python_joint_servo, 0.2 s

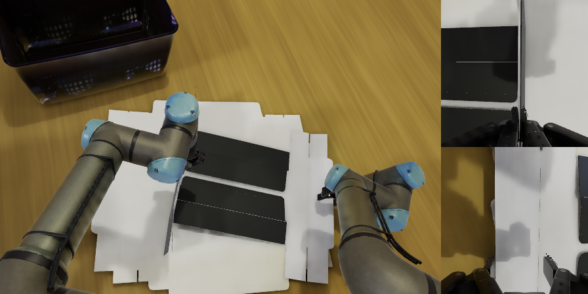R joints -122 -117 -103 -58 110 -20, 456 -576 50, 8 36 -93, 20 91 37, 62. L joints -107 -112 -92 -66 86 -3, 548 -86 151, -2 -7 -100, 23 97 -7, 3. Camera 136 -5 1114, 43 -18 -88, -8 -98 16
right.servo_j([-2.130, -2.048, -1.790, -1.005, 1.919, -0.346])
right.gripper.move(0.062)
left.servo_j([-1.860, -1.956, -1.606, -1.152, 1.493, -0.050])
left.gripper.move(0.003)

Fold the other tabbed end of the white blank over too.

right.servo_j([-2.130, -2.046, -1.788, -1.006, 1.919, -0.347])
left.gripper.move(0.000)
